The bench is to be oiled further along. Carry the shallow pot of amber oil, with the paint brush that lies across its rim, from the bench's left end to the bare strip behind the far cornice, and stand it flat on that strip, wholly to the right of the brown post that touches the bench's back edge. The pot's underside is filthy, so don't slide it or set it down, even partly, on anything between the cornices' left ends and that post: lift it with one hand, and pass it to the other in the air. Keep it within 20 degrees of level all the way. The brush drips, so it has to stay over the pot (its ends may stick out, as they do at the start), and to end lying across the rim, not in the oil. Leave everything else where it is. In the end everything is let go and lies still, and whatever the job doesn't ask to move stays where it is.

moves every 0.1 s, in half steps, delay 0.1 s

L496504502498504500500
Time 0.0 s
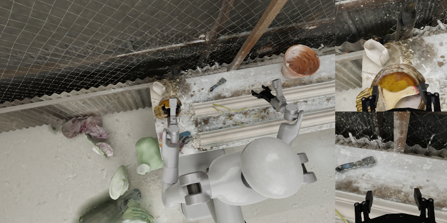C575 R642792364468557576592498540071e653787242 L506797339496559580600501504071e502785213

L495508506494510501500
L483514513488520503493
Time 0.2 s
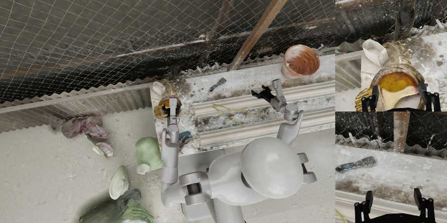C575 R642792364468557576592498540071e653787242 L506798340499561579600501500071e499784214

L476518520486528503493
L468522523484530505490e387436540
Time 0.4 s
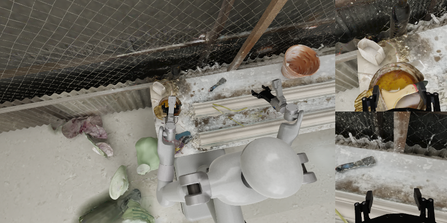C575 R642792364468557576592498540071e653787242 L504800342507565576599501490065e490780217

L468522525484532505494e389422546
L464522525483532508491
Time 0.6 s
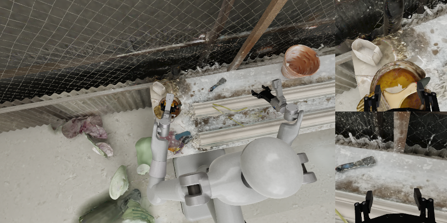C575 R642792364468557576592498540071e653787242 L502803344516569570597501477061e480773222

L464522525482532506493
L464520527484532505490
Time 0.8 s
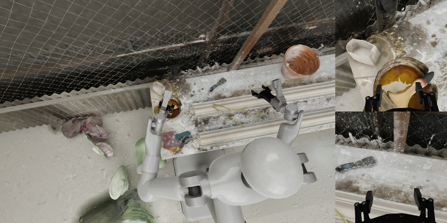C575 R642792364468557576592498540071e653787242 L500806346524574563594500465056e472765227

L464522527483532508493
L466520527482532506491
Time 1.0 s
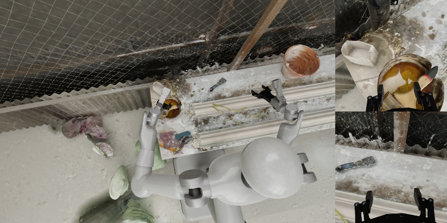C575 R642792364468557576592498540071e653787242 L497809348530579554589499454050e468759234

L466518529484532505494
L476508520492518505500
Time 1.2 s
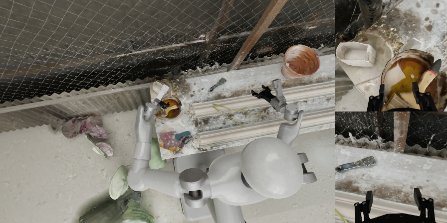C575 R642792364468557576592498540071e653787242 L494811350535582545582497443045e466754241

L483506517492516503493
L487514513488520501494
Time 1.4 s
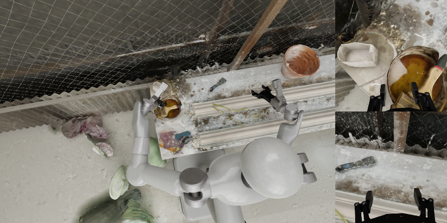C575 R642792364468557576592498540071e653787242 L493812351536584541579496438043e466751246

L482512520490518501500
L489504513496510500500
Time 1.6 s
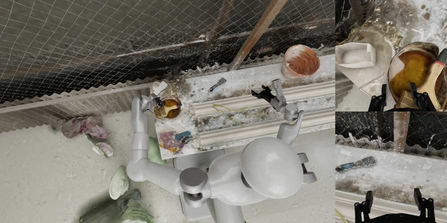C575 R642792364468557576592498540071e653787242 L491814353539585535574493433040e467750251

L491504511496508502494
L493508507494512503494
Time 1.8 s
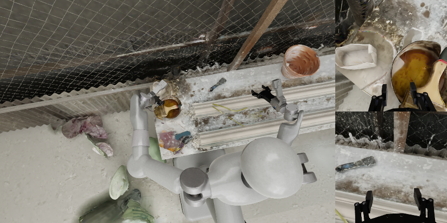C575 R642792364468557576592498540071e653787242 L490814354539586533572493431038e468749254

L493506511494512501500
L491506511494512501500
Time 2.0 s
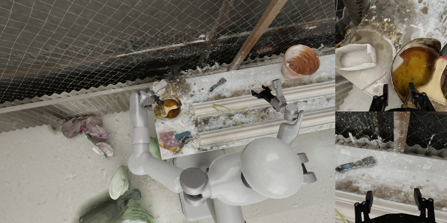C575 R642792364468557576592498540071e653787242 L489815354541587529569492428035e470748258

L491506511494510501500e513476539
L493506509496508500500e511474535
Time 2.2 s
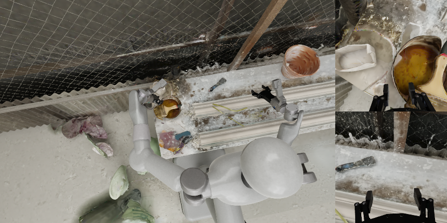C575 R642792364468557576592498540071e653787242 L489816355542587525566490426035e471746261

L492502505498504502500
hold
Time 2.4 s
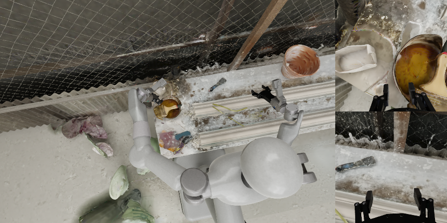C575 R642792364468557576592498540071e653787242 L488816356542588524565490424035e472744263

hold
hold
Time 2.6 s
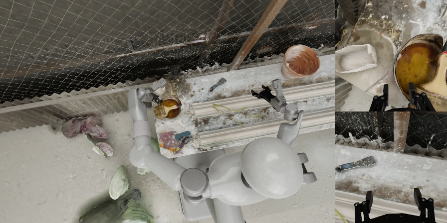C575 R642792364468557576592498540071e653787242 L488816356541588524565490424035e472744264

hold
L504512504502500502500
L509524507504500504500
L517538509504500504500
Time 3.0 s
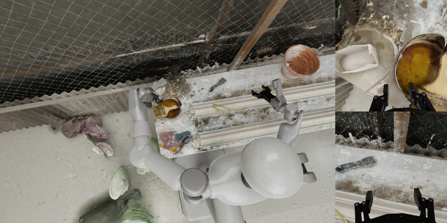C575 R642792364468557576592498540071e653787242 L488818357540588525565492424035e472745264

L519540510504500504500
L517538509
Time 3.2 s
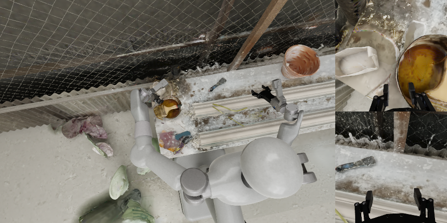C575 R642792364468557576592498540071e653787242 L491822358539588527565494424035e474747264

L508524505
L506520505
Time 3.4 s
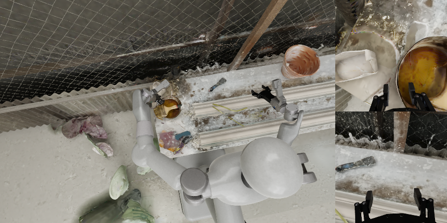C575 R642792364468557576592498540071e653787242 L492825359539588527565494424035e475748265

L506520505
L506520503
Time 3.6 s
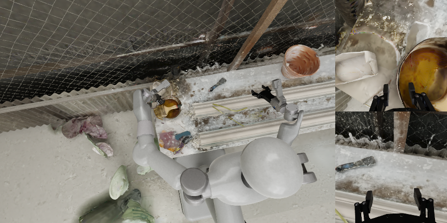C575 R642792364468557576592498540071e653787242 L493826359539588527565494424035e476748266

L504518504
L504516504
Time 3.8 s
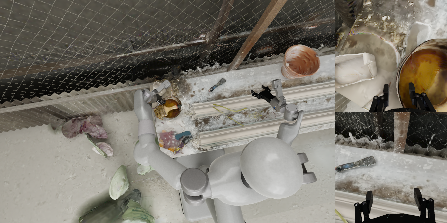C575 R642792364468557576592498540071e653787242 L493828360539588527565494424035e477749267

L506516503e503496506
L504516502e503496506
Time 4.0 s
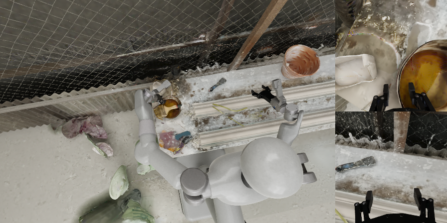C575 R642792364468557576592498540071e653787242 L494830360540588527565494424035e478749267

L498510502
L500504502500500502471
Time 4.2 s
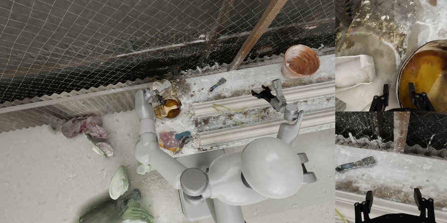C575 R642792364468557576592498540071e653787242 L494831360539588527565494424035e478749268

L500502502502500502471
L498500502502500502482
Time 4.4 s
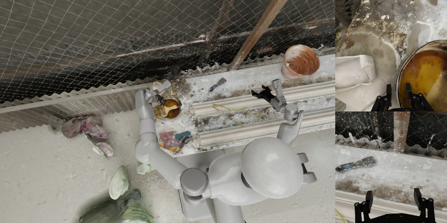C575 R642792364468557576592498540071e653787242 L495831361539588527565495424008e478749268

hold
hold
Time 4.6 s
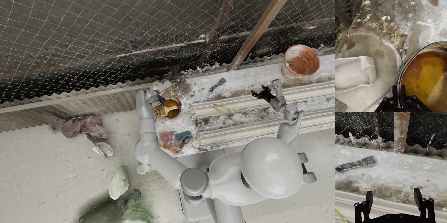C575 R642792364468557576592498540071e653787242 L494831361538588527565495424005e478749268

hold
hold
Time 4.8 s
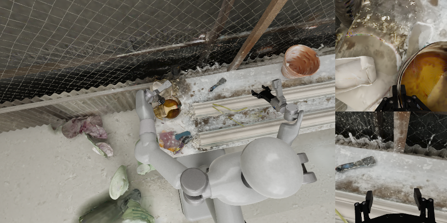C575 R642792364468557576592498540071e653787242 L494831361538588527565495424005e478749268

L498502498500500500494
L498502500500500500494
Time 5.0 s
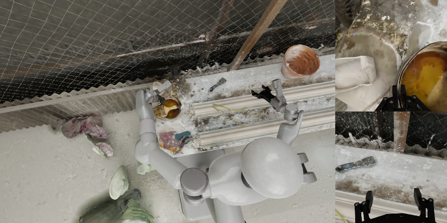C575 R642792364468557576592498540071e653787242 L494831361538588527565495424005e478749268

L500500500498500500495
hold
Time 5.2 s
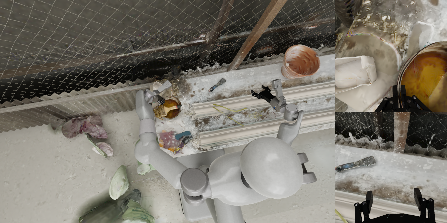C575 R642792364468557576592498540071e653787242 L494831361538588527565495424005e478749268

hold
hold
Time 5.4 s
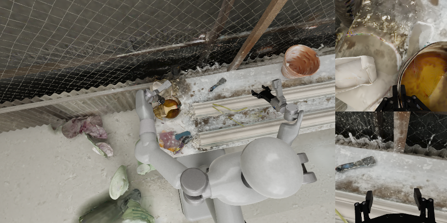C575 R642792364468557576592498540071e653787242 L494831361538588527565495424005e478749268

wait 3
L500494498
L502486498500498500496
R498500502 L512464503502492500496
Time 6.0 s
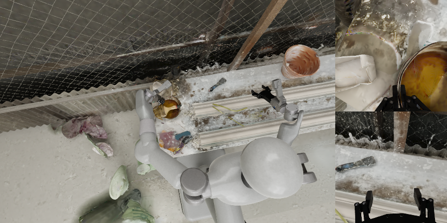C575 R642792364468557576592498540071e653787242 L494830360537589526566494425005e477748267

R494500504 L523446510504488498496
R487502509496500500500 L537438515504484498496
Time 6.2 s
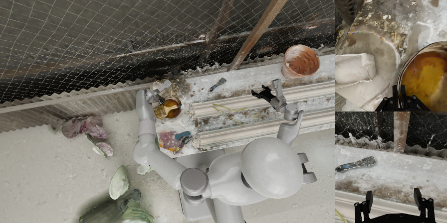C575 R642792364468557576592498540071e653787243 L496826360536589528569494428005e475748265

R481504514494500503500 L544438516502480498496
R485500515496500502500 L543448514504486498496
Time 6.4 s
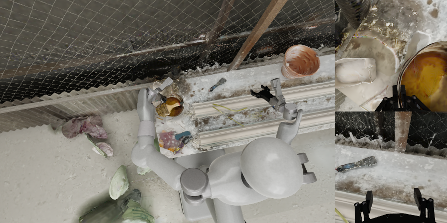C575 R640792365468558574592500540071e653787244 L499820361534589530575494434005e474747264

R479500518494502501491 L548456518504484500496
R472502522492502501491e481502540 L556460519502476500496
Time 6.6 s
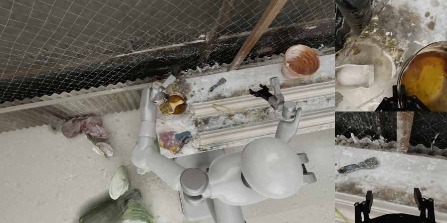C575 R638793367468560573592501539069e652787247 L503816363531589534579495439000e474748263

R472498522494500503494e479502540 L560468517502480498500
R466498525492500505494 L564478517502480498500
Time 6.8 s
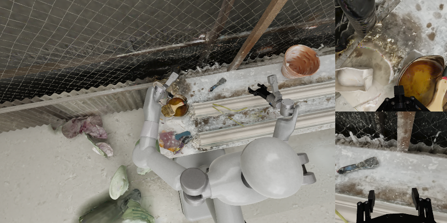C575 R636793369468562572592502539063e650787251 L509812365528589536584495446000e476751264

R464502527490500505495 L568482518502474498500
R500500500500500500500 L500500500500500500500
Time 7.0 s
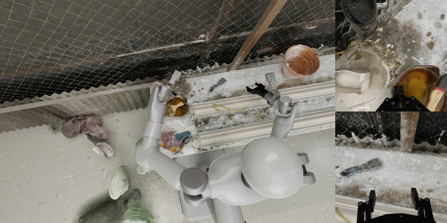C575 R632793371467564569592505538059e649787253 L514811367524589539589496455000e478753264

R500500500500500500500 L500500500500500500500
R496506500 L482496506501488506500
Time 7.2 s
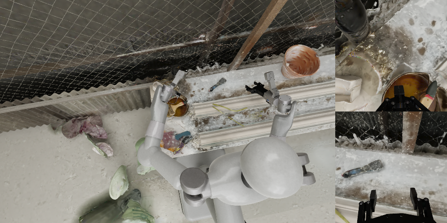C575 R633793371468564570592505538058e649787254 L510812366522590538589497455000e479755265

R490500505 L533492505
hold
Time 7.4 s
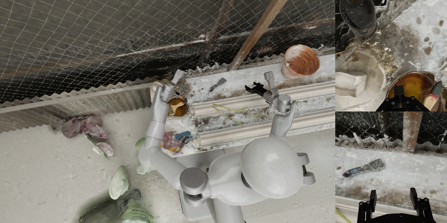C575 R632793371467564570592505538058e649787255 L514811366524589539589496454000e480755265

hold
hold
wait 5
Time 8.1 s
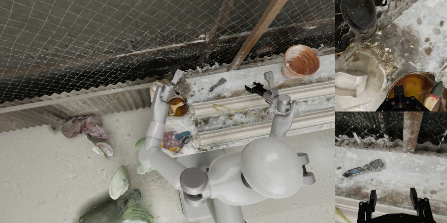C575 R632793371467564569592505538058e649787255 L514811367524589539589496455000e480755265

L496502496500504500514
L489506491500506500507
L470512482498514502510
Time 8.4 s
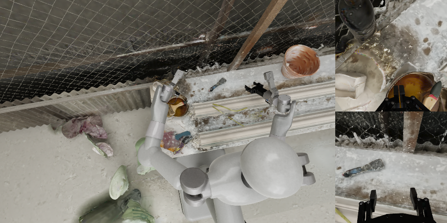C575 R632793371467564569592505538058e649787255 L514811366525589539588496453007e478754264

L462518475498520502505
L454518474498520504515
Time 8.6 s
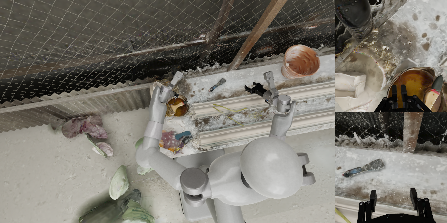C575 R632793371467564569592505538058e649787255 L511813364528589536584496446010e476751263

L462518475498518502512
L468514481498514502508
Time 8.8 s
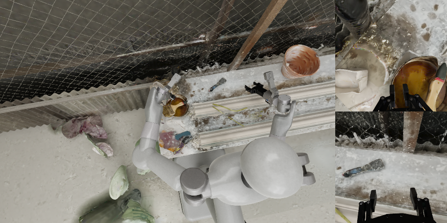C575 R632793371467564569592505538058e649787255 L507814361531589534580496440020e473749262

L479508490498506502500e488480499
L483506491498506502511e490482501
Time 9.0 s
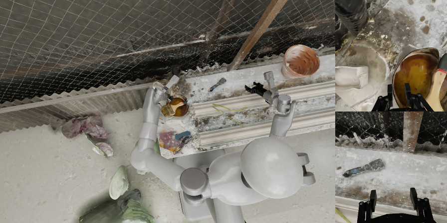C575 R632793371467564569592505538058e649787255 L506816360531589533578495438021e472747261

L481506492500508502511
L481506490498508502507
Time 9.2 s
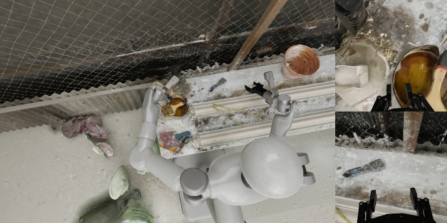C575 R632793371467564569592505538058e649787255 L504816359532589532576496435030e471746261

L483506489498506502500
L485504493500506500500
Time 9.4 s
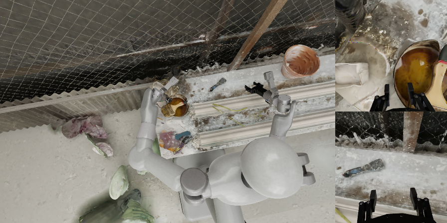C575 R632793371467564569592505538058e649787255 L503816358532590531574496433031e471745261

L483508491500506500500
L483506491498506502500
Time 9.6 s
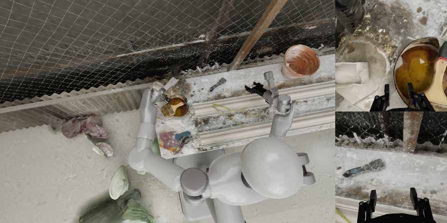C575 R632793371467564569592505538058e649787255 L502817357533589530573496431031e470745261

L489504493
L496500498
